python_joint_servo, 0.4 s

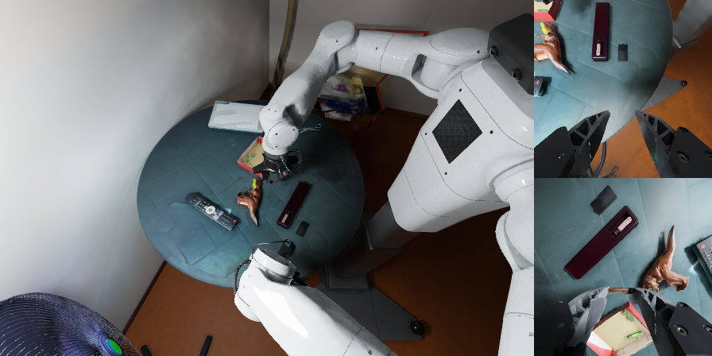R joints -12 -51 -6 -99 0 36 73, 397 -116 92, 0 0 -100, 93 37 0, 44. L joints 8 -33 13 -94 -17 4 -66, 367 176 85, -16 -34 -93, -90 44 0, 41. Camera 398 336 753, 3 -57 -82, -100 -5 0
right.servo_j([-0.204, -0.885, -0.110, -1.720, -0.006, 0.636, 1.274])
right.gripper.move(0.044)
left.servo_j([0.144, -0.576, 0.234, -1.645, -0.305, 0.065, -1.156])
left.gripper.move(0.041)

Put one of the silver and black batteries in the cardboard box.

right.servo_j([-0.214, -0.811, -0.092, -1.642, 0.097, 0.788, 1.210])
right.gripper.move(0.033)
left.gripper.move(0.040)
